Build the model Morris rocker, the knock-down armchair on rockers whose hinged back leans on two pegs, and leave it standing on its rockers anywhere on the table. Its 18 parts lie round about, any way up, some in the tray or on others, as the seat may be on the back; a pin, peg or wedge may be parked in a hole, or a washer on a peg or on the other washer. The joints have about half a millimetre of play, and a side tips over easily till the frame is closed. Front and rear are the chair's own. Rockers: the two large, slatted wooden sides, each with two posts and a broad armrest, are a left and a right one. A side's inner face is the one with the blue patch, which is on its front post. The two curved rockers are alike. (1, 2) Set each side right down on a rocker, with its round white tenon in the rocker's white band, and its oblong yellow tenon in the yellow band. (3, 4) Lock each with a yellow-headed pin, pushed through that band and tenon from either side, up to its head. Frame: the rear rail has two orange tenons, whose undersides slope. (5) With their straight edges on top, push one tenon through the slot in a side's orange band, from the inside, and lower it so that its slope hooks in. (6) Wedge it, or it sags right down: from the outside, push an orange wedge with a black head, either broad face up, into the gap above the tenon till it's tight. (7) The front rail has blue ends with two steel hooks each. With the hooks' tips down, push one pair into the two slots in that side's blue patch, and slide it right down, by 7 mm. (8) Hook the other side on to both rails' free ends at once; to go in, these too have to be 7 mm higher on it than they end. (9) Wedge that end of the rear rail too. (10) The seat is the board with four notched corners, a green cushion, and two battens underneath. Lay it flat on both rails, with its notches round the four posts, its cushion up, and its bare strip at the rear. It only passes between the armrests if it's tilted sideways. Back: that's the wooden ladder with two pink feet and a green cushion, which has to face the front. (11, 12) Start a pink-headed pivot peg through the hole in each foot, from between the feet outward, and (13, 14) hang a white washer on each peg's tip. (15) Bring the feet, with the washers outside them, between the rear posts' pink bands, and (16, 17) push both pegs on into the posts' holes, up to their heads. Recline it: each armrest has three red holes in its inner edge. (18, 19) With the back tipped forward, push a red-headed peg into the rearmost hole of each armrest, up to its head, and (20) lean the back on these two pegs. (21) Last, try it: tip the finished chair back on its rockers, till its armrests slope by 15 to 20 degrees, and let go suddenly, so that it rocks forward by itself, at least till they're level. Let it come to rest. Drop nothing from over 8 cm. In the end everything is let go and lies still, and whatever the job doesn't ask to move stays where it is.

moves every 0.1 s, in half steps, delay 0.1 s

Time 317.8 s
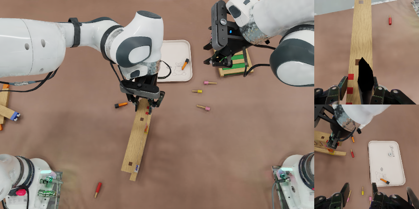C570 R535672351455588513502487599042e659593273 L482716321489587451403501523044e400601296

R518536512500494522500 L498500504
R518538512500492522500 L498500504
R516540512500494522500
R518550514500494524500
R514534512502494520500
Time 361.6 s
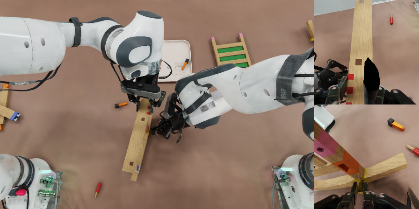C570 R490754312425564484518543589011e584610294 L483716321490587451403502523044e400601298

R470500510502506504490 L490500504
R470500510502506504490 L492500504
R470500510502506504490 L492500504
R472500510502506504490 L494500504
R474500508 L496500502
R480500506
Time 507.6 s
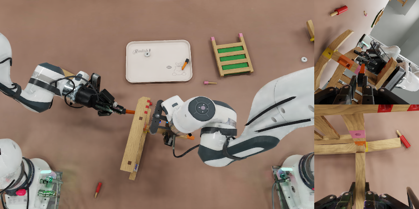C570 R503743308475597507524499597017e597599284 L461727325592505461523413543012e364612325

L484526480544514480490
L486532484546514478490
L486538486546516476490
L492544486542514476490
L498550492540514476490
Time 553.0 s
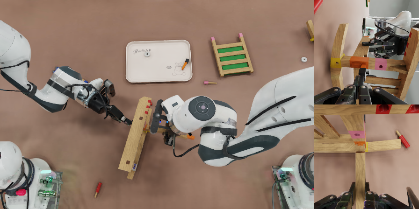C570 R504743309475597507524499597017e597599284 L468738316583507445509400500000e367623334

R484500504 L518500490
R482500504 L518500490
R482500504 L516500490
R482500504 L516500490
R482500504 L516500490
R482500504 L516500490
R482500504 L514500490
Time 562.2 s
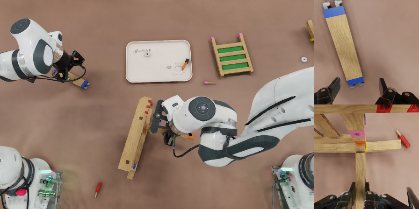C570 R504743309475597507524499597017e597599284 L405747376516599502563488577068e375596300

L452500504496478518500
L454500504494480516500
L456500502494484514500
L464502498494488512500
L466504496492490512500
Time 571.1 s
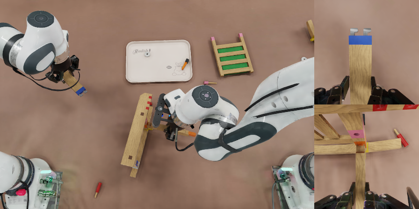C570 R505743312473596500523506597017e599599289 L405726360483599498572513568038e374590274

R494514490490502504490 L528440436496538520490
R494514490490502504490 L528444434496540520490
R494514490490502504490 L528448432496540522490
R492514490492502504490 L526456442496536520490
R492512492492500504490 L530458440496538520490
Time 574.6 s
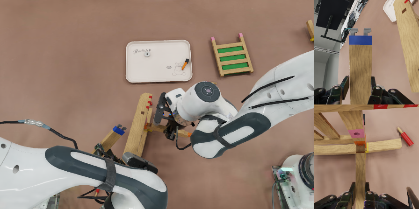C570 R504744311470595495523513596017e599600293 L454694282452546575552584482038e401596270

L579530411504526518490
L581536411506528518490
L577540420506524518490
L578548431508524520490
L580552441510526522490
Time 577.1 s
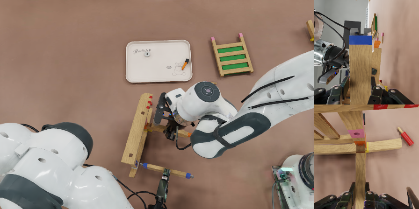C570 R504745311470595494523513596017e599600294 L504729270525510596503599489038e441632263

L498546504498504514490
L498542502498502514490
L496540502498502512490
L492540502498500510490
L490542502498500510490
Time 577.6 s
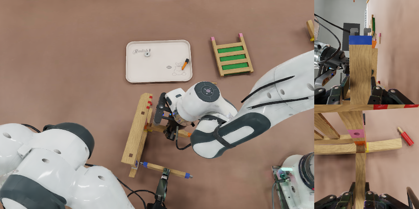C570 R504745311470595494523513596017e599600294 L503732271527510596501599490038e442634263

L492538500498500510490
L494534500496500508490
L496530500496498508490
L496528500496498508490
L496526500496498508490
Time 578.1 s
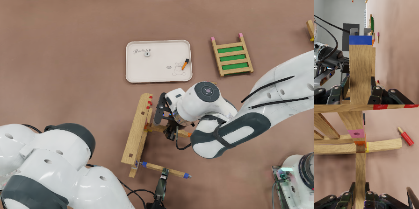C570 R504745311470595494523513596017e599600294 L503734271527509596499600490038e443635263

L496526500496498508490
L496524500498498506490
L498518502498498506490
L500512502
L504506502
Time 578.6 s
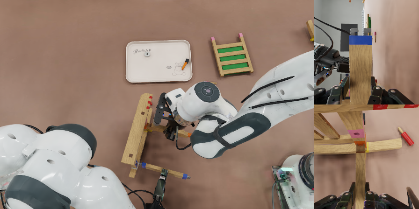C570 R504745311470595494523513596017e599600293 L501737271527511596497599489038e443636263

L506500502
L506498500
L504498500
hold
hold
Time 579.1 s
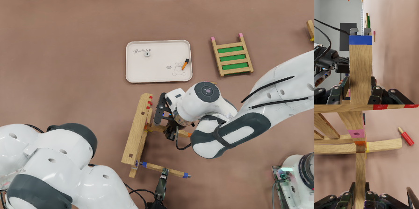C570 R504745311470595494523513596017e599600293 L502737271526512596496599489038e443636264

hold
hold
hold
hold
hold
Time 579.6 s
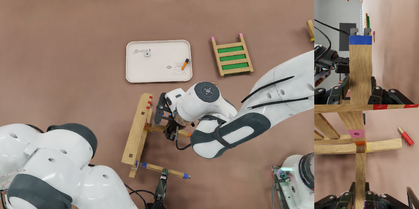C570 R504745311470595494523513596017e599600293 L502737271526512596496599488038e444636264

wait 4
L496500502502496498490
L494502504506492496490
L490502506506492496490
L488502506506492496490
L490502504504494496490
L492500502502494494490
L494496502502494494490
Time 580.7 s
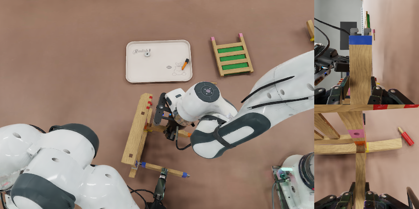C570 R504745311470595494523513596017e599600293 L501738272524511596496599490038e444638264

L494496502502494494490
L494496502502494494490
L494498502502494494490
L492500500502496496490
L492502500
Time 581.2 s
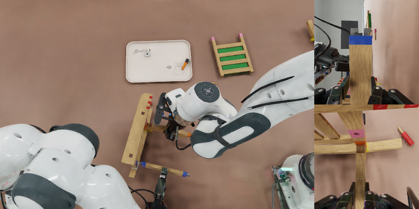C570 R504745311470595494523513596017e599600293 L501738272523510597498600491038e444638264

L494500498
L498498496
L500496496
hold
hold
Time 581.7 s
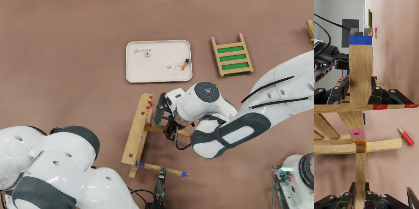C570 R504745311470595494523513596017e599600293 L501738271522509597499600491038e445639263

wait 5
L498498502
L496498502
L496500502
L494500504
L494500504
L492500504
L492500502
L492500502
L492500500
L492498500
L492498500
L492496500
L492494500
L492494502
L492494504
L494492506
L494494506
L494494506
L494496506
L492498506
L492498506
L492500504
L492498504
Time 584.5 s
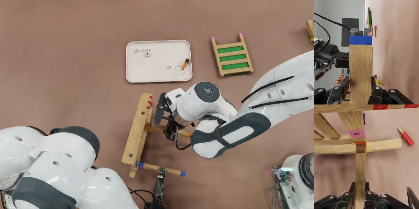C570 R504745311470595494523513596017e599600293 L499739272521509597498600491038e444639262

L492498502
L492496502
L492496500
L492494500
L492492502
L492492502
L492492504
L490492504
L490492504
L490494504
L490494504
L490494504
L490494504
L490494504
L490494504
L492496504
L496498504
L498500504
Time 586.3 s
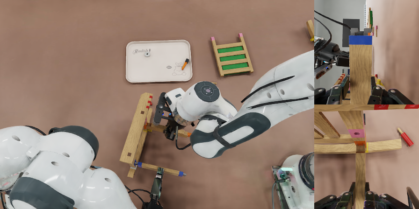C570 R504744311470595495523513596017e599600294 L498737272523508597499600492038e444638263

hold
hold
L504504498
L504504498
L504504498
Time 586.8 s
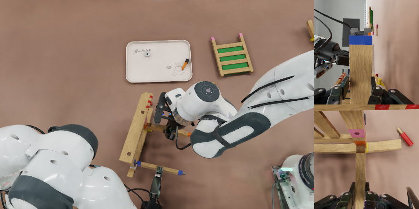C570 R504744311470595495523513596017e599600294 L497737273522508597499600492038e444637263

L504504498
L502502498
L502502498
hold
L506500498
L510498498
L512496496500502500490
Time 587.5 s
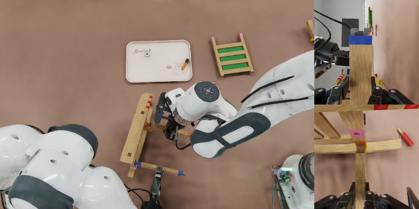C570 R504744311470595495523513596017e599600293 L497738273522509597499600491038e444637263

L514494492498504498490
L514496494
L512496494
L510496496
L508496496
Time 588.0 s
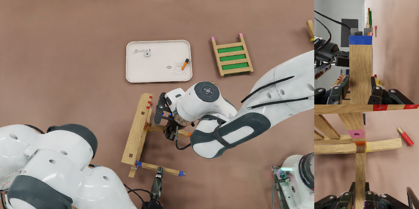C570 R504744311470595495523513596017e599600293 L498738272523510597499599490038e444636263

L508496496
L508496496
L508498496
L508498498
L508498498
L506498500
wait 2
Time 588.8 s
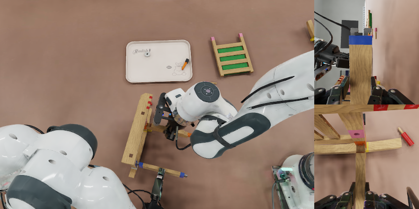C570 R504744311470595494523513596017e599600293 L499737271524510596500599490038e443636263

hold
hold
hold
hold
hold
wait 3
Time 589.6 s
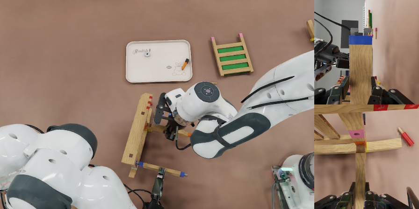C570 R504744311470595494523513596017e599600293 L499737272524510597499599490038e443636263

L502504500502500502490
L506506500504498502490
L506506500
L506508498504496502490
L506508494
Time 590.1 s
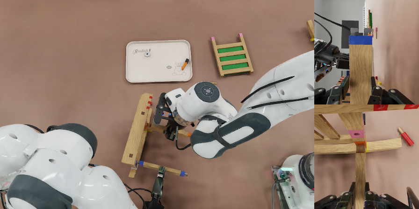C570 R504745311470595494523513596017e599600293 L499737273524509597498600491038e444636263

L506508492
L506508490
L506508490
L506508490
L502506492
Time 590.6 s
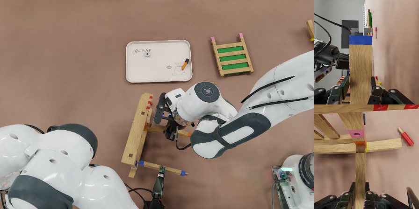C570 R504745311470595495523513596017e599600293 L500738272523509597498600491038e444637263

L500502496
hold
L498496502
L498496502
L498496502
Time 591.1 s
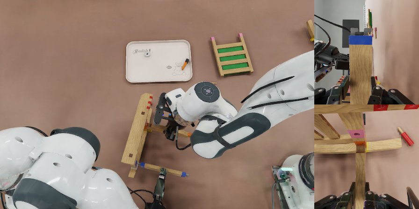C570 R504745311470595495523513596017e599600293 L501738272523508597498600492038e445639262

L498496502
L498496502
L498496502
L498496502
L498496502
L496496502
L494496502
L492496502
L488496502498502500490
L488496502
L486496504
L484496504
L484498502
L484498502
L484498500
L484498500
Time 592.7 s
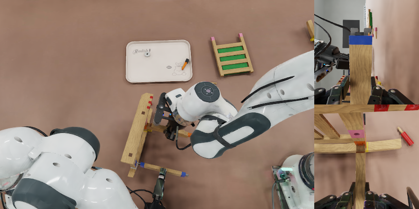C570 R505745311470595495523513596017e599600293 L500738272523508597498600493038e444639262

L484496500
L484494500
L484494502
L484494502
L484494504
L484496506
L484498506
L484500506
L484502508
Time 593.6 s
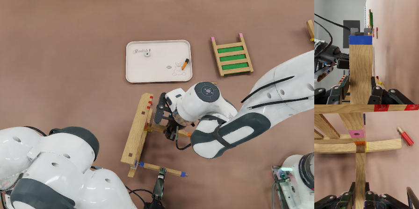C570 R505745311470595495523513596017e599600293 L500737272523507597498600493038e444638262

L484504506
L486504506
L488504502
L488504500
L488504500
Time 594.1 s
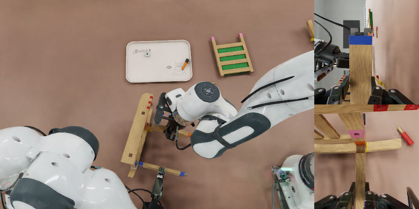C570 R505745311470595495523513596017e599600293 L499737272523507597497600493038e444638262

L488504498
L488502498
L488500498
L488500498
L488498498
L488498500
L488498502
L486500502
L486502502
L486504502
L486504502
L486506502
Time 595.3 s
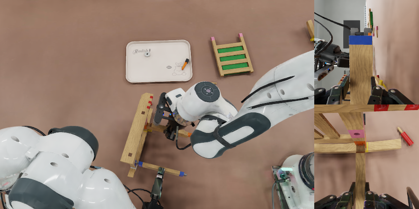C570 R505745311470595495523513596017e599600293 L498737272523507597497600494038e444637262

L486506502
L490506502
L494504502
L498504500
L498504500
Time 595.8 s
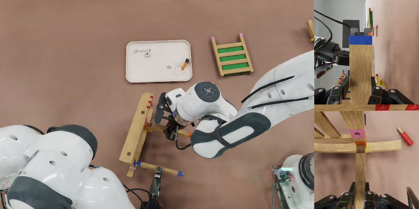C570 R504744311470595495523513596017e599600293 L497737272524509597498600492038e444636263

L498504500
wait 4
L502502500
L504500498
L508500498
L510498498
L510498498
L510498498
L510498498
L510498498
L510498498
L510498498
L510498498
L508498498
L506498498
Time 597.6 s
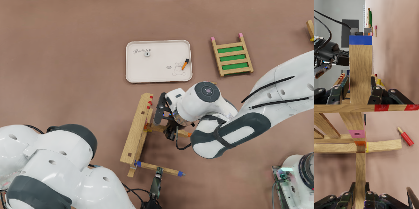C570 R504744311470595495523513596017e599600293 L498737272523509597499600491038e443636263

L504498498
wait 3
L504500500
L506502500
L506502500
L506504500
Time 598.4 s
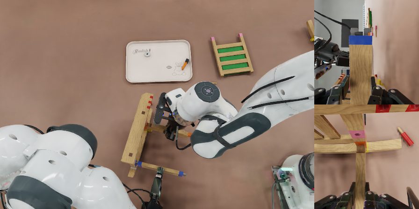C570 R504744311470595495523513596017e599600293 L498737272523510597498600491038e443636263

L504504500
L504504500
L502502498
L502502496
L500500496
hold
L500498498
L500496498
L500496500
L500496502
L500496504
L500496504
L500498504
L500498506
L500500504
L500502504
L498502502
hold
L498502500
L496502498
L496500498
L496498498
L496496498
L496494498
L496494500
L496494502
L496494502
L494494504
L494494504
L492496504
L492496504
L490496504
L490496504
L490496504
L490496504
L490496504
L492496504
L492496504
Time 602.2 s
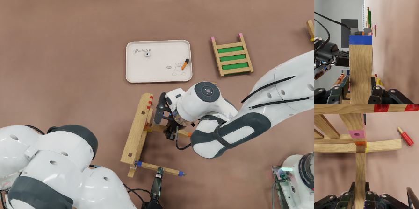C570 R505744311470595494523513596017e599600293 L498738272523509597497600491038e444637263

L494496502
L496496502
L496496502
L498496502
L498496502
L498496502
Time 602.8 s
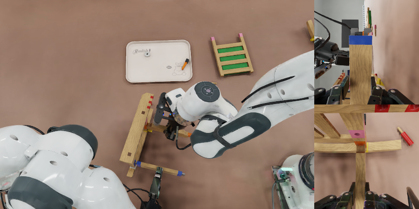C570 R505744311470595494523513596017e599600293 L497738273523509597497600492038e444637263

hold
hold
hold
hold
L502500500
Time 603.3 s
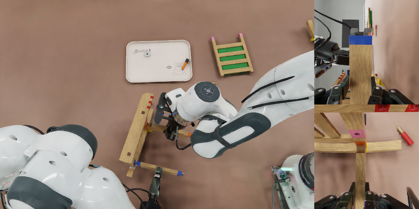C570 R505744311470595495523513596017e599600293 L497738273524509597498600491038e443636263

L504500500
L508500498
L510500498
L510500498
L510500498
L510500498
L510500498
L510500498
L508500498
L508500498
L508500498
L506500496
L506500496
L504502496
L504502496
L502502496
L502502496
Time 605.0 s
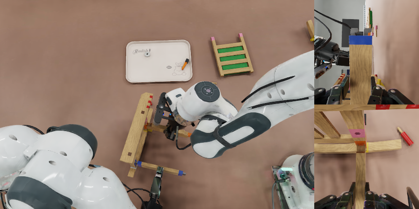C570 R505744311470595495523513596017e599600293 L498737273523509597499600491038e443636263

L502502496
hold
hold
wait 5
L498500500
hold
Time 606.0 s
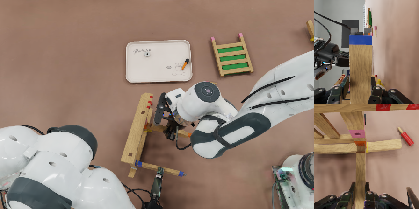C570 R504744311470595494523513596017e599600293 L498737272523509597498600491038e443636262

L498498500
L496496500500500498490
L496494502
L496494502498500496490
L496494502
L494492504
L494494504
L494494504
L494496504
L492498504
L492498504
L492498502
L490498502
L490498500
L490496500
L488494500
L488494502
L488492502
L488492504
L488492504
L488494506
L488494506
L486496506
L486498506
L486498506
L484498504
L484498504
L484498502
L482496502
L482496502
L482494502
L482492504
L482494504
L482494506
L482496506
L480496506
L480498506
L480498506
L482498504
L482498506
L482496506
L484496504
L486498506
